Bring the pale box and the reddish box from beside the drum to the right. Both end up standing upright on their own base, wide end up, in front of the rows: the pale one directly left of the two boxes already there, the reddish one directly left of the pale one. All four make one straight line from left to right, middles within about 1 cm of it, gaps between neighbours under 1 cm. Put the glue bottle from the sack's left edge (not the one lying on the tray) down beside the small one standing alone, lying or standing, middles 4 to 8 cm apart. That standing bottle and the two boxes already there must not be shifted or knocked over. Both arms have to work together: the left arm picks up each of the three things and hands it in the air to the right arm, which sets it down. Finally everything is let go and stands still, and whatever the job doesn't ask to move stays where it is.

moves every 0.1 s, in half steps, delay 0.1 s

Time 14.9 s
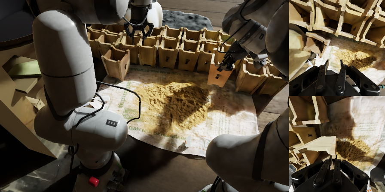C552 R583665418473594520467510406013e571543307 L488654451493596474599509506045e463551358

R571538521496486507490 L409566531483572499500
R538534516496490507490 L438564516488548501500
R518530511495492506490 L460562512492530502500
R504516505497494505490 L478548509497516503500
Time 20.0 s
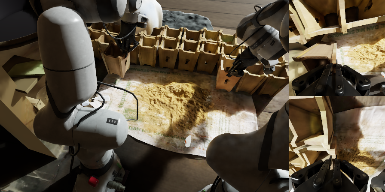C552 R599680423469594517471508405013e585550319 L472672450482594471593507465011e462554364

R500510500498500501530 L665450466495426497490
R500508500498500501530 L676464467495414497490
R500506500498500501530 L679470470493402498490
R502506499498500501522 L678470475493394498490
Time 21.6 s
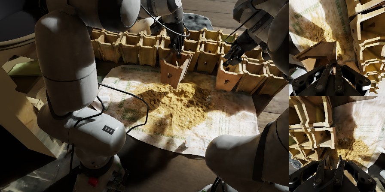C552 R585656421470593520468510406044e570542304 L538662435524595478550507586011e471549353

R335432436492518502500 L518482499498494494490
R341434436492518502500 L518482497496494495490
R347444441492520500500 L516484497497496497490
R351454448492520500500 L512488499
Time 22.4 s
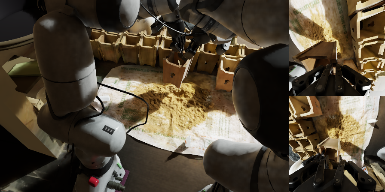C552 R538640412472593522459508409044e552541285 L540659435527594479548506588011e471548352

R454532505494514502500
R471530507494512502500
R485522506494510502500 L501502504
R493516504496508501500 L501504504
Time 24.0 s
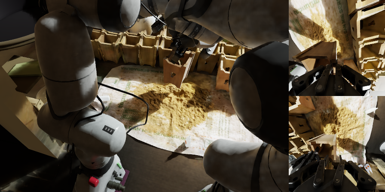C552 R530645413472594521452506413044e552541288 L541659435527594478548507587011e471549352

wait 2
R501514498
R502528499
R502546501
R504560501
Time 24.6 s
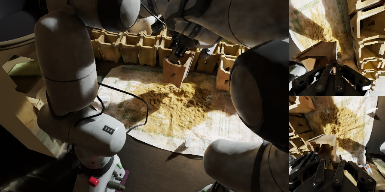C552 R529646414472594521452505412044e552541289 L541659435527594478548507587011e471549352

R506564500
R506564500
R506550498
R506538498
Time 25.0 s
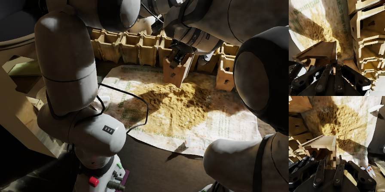C552 R530654414472594521451505413044e555541294 L541659435527594478548507587011e471549352

R505524496
R507514496
R507510496501498498460
R507508494501498498460
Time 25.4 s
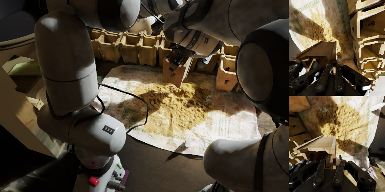C552 R529657415471594520451504413042e556541296 L541659435527594478548507587011e471549352

R507506494501498498460
R507506494501498498468
R507504496501498498477
R505504496501498498486
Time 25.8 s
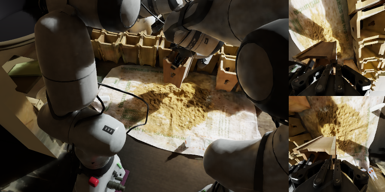C552 R530658415472594520451504413013e556541296 L541659435527594478548507587011e471549352

R505504496501498498488 L500498500502500499533
R505502496501498498488 L500498500502500499533
R505502496501498498488 L500498500502500499533
R502496501 L499500498500500500522
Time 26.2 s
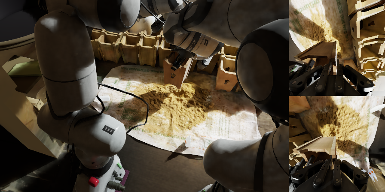C552 R530659414473594520451504413012e556541296 L541659435527594478548506587027e471549352

R499490504 L492488502500500500512
R497488505 L487472506
R502490506 L469448509501498502500
R504490505 L454426514
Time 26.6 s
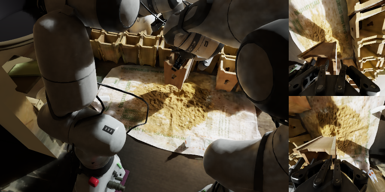C552 R531659414473594520452505412012e556541296 L540657436527594479548506588044e470548351

R527496513501494502490 L427434507503494510510
R549502519501490502490 L405448497505492515510
R588512530501484502490 L381488477507486523509
R614522539497478503490 L364524457508482527500
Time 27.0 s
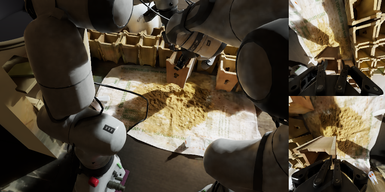C552 R535659415474594522454508411012e557541297 L529647438523595481546506588054e467546346

R633532546495474506490 L353552439509480531500
R640540550493470506490 L349564434512478532500
R630548551494472508490 L347568435513478531500
R612554548492474509490 L347566435515478531500
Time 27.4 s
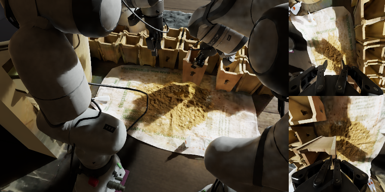C552 R556662420474594520465510407012e564542304 L507653431508599485538511592054e462542337

R578556539492480509490 L347564435517478530500
R553554532492484509490 L348562436517478530500
R525544522494490508490 L352564437517478530500
R508534512493494506490 L357564438517478530500
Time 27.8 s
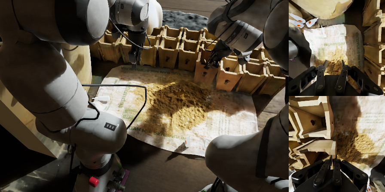C552 R571669426471594517473509404012e574545313 L484663423492599491527511596054e458540328

R500522506493496506490 L375574443517480530500
R497512503495496504490 L390582447517480530500
R496508501495498504490 L416596454517480530500
R496506501495498504490 L436606459517480530500
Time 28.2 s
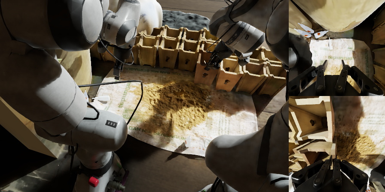C552 R572672427470594516474508404012e576547317 L463674415475597495516509598054e457540324

R496506499495498504490 L454612466517480528500
R496508499495498504490 L467616472514482525500
R498508499495498504490 L480604481509484518500
R498506499 L488590487508486512500
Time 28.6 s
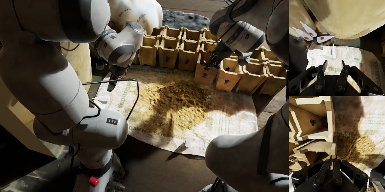C552 R572672427469594515475507404012e577547317 L453687409459591500506503600054e458541330

R498502499 L496564495506490507500
R498500501 L503542503505492503500
L509524508504496499500
L510514514
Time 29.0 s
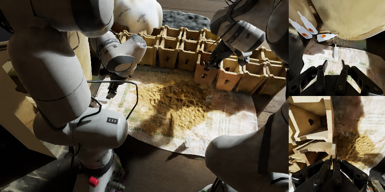C552 R571673427468594514475506403012e577548318 L451695406453588500502502600054e459542339

L510510514
L510510514
L509512510
L506510505
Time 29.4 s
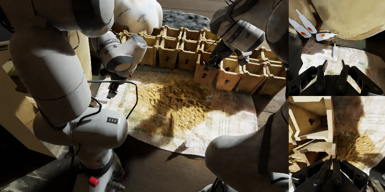C552 R571673427468594514475506403012e577548318 L451696407454589501502500600054e459543340

L505508503
L502504501
hold
hold
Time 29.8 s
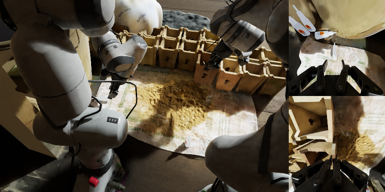C552 R571673427468594514475506403012e577548318 L452697408455589500501500600054e459543342

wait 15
R504504499 L491510498500498500500
R507510502 L485522498
R510518505 L476538497500496500500
R513524509 L472556496499494498500
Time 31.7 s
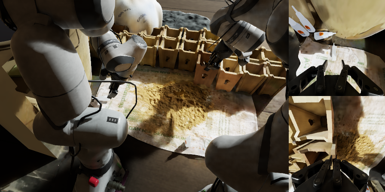C552 R572673427468594513475505403012e577548318 L451697408454589501501499600054e459543342

R509528510 L474566495497492497500
R508532512 L477568494497492497500
R505532515 L485558498497494497500
R503530516 L491546505498494499500
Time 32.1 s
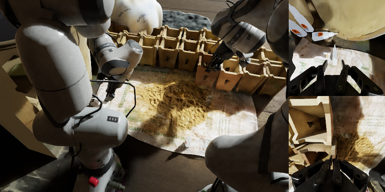C552 R573675426468594513476505403012e578548319 L447702407454589501500499600054e458545347

R501526518 L497534509498496499460
R502522520 L499524511499496498460
R502518520 L499520511499498498460
R502516520 L500518508499498498460
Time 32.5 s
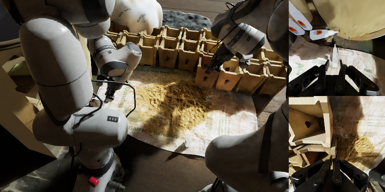C552 R573677425468594512476504403012e579549320 L446706407454589499498500600042e457546351

R502516520 L500518506499498498469
R502516520 L500518506499498498480
R499514517 L499516504499498498488
R496510514 L501510504498498499488
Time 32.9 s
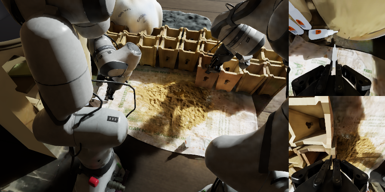C552 R574678426468594513475505403012e579549320 L446706407454589499498500600012e457547352

R495506510 L503494503498500499488
R496504507 L504480501
R497502503 L507446504
L510414505
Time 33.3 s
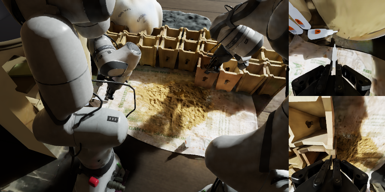C552 R573680428468594514475506403012e580550322 L446706408455589499497499600012e457547351

R501498502 L514374511
R502500499 L515344510
R502504499 L537340512499514502490
R501508498 L559346510498524501490
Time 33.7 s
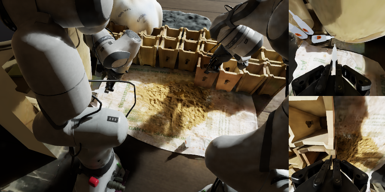C552 R573680428468594514475506403012e580551322 L448693412456590499496500600012e458543341

R501508498500502500532 L595378505498538499490
R501506498500502500532 L622408504495550497490
R501506498500502500532 L643438504493564498490
R498506494500502500523 L651454503491574497490
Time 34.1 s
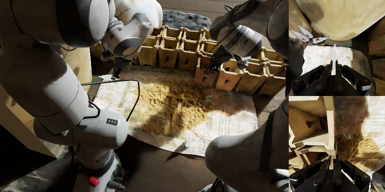C552 R574680429468594514475506403025e580551322 L461677418457590509515497599012e459540327

R502496493498500501514 L650464508491586497490
R505486490498500501506 L650468512490596495490
R513460486 L641470513489604493490
R522434481 L635470512488610495490
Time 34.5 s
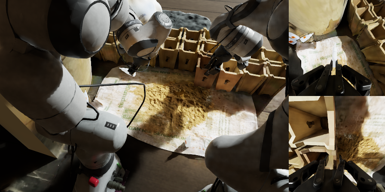C552 R574680429468594515475507403043e580550322 L484673421466591524555499584012e460540324

R514406477497492503510 L624472509489614497490
R505388474493484506510 L619472509489616497490
R472388481491470513508 L610474505489616497490
R443396490491456517500 L604478505487616498490
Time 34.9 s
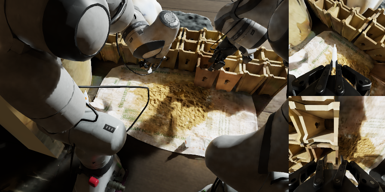C552 R576671429468594514477507403054e579548319 L501670424482593533588500547012e460540323

R411412501488442524500 L597482503487616500490
R387424513488432529500 L588488501488610501490
R410452514490448522500 L566494499490586503490
R411470518488444522500 L562496498492584502490
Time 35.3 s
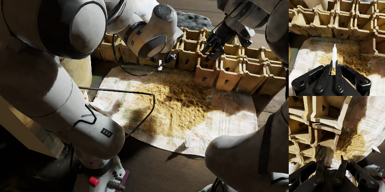C552 R564656430458591500505502400054e578549319 L516666426504595532599501487012e459540325

R446490508489460518500 L547500497494564502490
R432488510487452520500 L551498495492572502490
R454490507490464515500 L540500494494558502490
R439496505489454518500 L544498493492566502490
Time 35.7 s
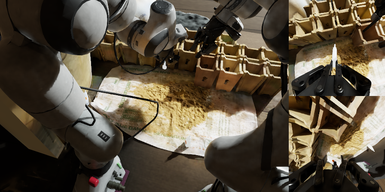C552 R553654432452587487527500404054e580554327 L522666427512595528589502455012e460540327

R428502503488444522500 L548498492490572503490
R427510499488442522500 L543498489490566503490
R434516501487448520500 L538498489490556503490
R457512502490462515500 L530500487492536500490
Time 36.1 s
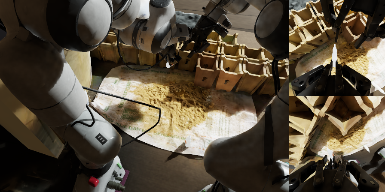C552 R542655432450582471550500413054e582561337 L527665428518596522571502430012e461541330

R478504502493474512500 L523500485492522500490
R494492500494484508500 L516502483492514500490
R503484497495490506500 L513500481491510498490
R506482492495494504500 L513500480493508498490
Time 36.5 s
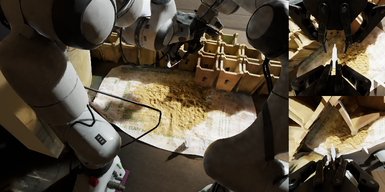C552 R537658433450579464560501420054e583568344 L528665428519596519564503423012e462541331

R505482490496496501500 L513500480493506498490
R505484488496496501500 L511498482494504500490
R502486487496496501500 L507498488
R503488489 L503496495
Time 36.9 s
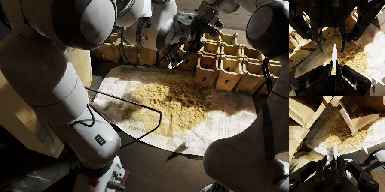C552 R538657433450578463560501420054e583569344 L530666426520597517562501422012e462541331

R504492493
R503496495
R503498497
hold
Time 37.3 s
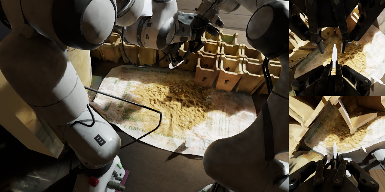C552 R538656432450578461561500421054e583569344 L530665426520597515562500421012e463541331

hold
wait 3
R494514495
R491528492
R486544487
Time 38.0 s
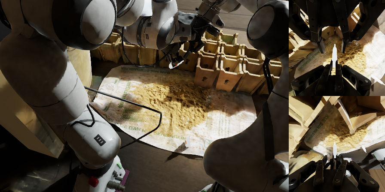C552 R538656432450577461562500421054e583569344 L530665426520597515562500421012e463541331

R483556486501502498500
R480562489505502496500
R481562491505504496500
R484550494505504496500
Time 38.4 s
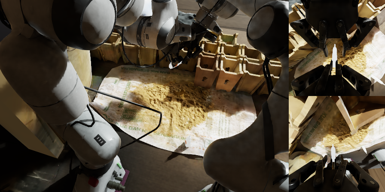C552 R536663429450576459562499421054e583569345 L530665426520597515562500421012e462541331

R487540498505504496500
R490526503507502496500
R493518506507502496500
R496512507505502496460
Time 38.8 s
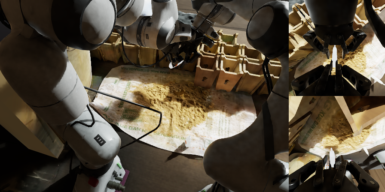C552 R535667427450577460562499421054e583569345 L530665426520597516562500421012e462541331

R496510507505502496460
R498510509505502496460
R498508509505502496460
R500508506505502496467
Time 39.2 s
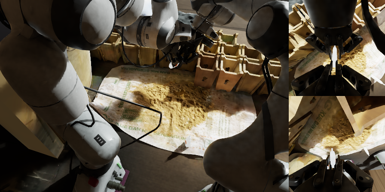C552 R534668428450577460562499421028e583569345 L530665426520597515562500421012e462541331

R501506504503502497476
R502504501503502497482
R505502503503502497482
R505502503502502499482 L502498499502500499540
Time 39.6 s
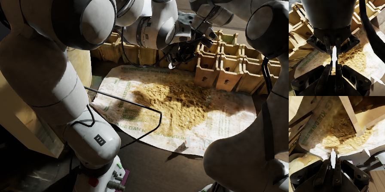C552 R533669428451578461562500421018e583569345 L530666426520597515562500421012e462541331

R505502503 L502498499502500499540
R505502503 L498484499502500499540
R501496498 L494472495500500500531
R494492495 L481444491500500500522
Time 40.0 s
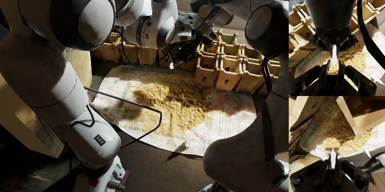C552 R535670429451579463561500420018e582568344 L530664426520597516561500421038e461541330

R490490495 L467420489500498500512
R493492490 L439398497
R495494485498496501490 L414388505501494502500
R509502460500490500490 L386396517501490502500
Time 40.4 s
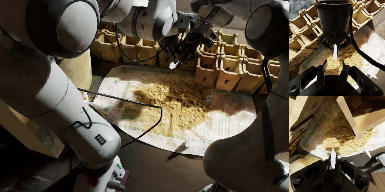C552 R535670429451579463561500420018e582568344 L526653425521597516562499421055e455540323

R519510438503486497490 L367408529501488502500
R535520400505478494490 L374430533501488502500
R552530374508472491490 L387446533501492502500
R564538350511466488490 L422466525
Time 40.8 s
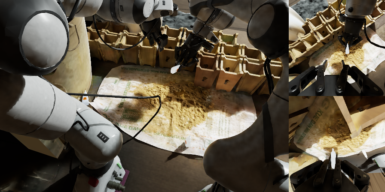C552 R536672421454579460567501425018e582564341 L508639428520596518568500426055e446540313

R571542337514462485490 L450480521
R572544328514462485490 L475490516
R571542325514464485490 L489498514
R569542325514466485490 L493500512
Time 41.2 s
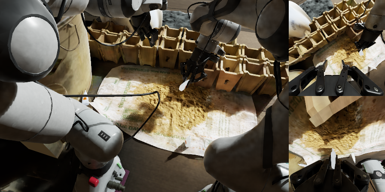C552 R544678400463582457578502438018e579555330 L501636429520596518570499428055e444541310

R570542327514468485490 L493500512
R569544330513470488490 L493500512
R567544332513470488490 L493500512
R558550351511474488490 L496500514
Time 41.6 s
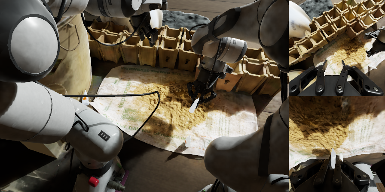C552 R553685375472585456587502450018e573547316 L500636429520596518569500428055e444541310

R549554369512478490490 L497502511
R531564401510484491490 L499504511
R520572425507488494490 L502506508
R507574452505492496490 L503506503
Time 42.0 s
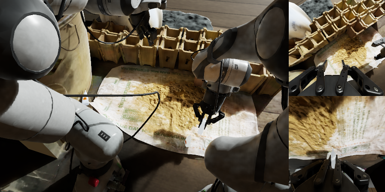C552 R559693357479588457591501458018e568543308 L500635430519596518568500427055e444541310

R500576473503492497490 L504504501
R497566488500494500490
R493556498 L504498499
R491542505 L503498497
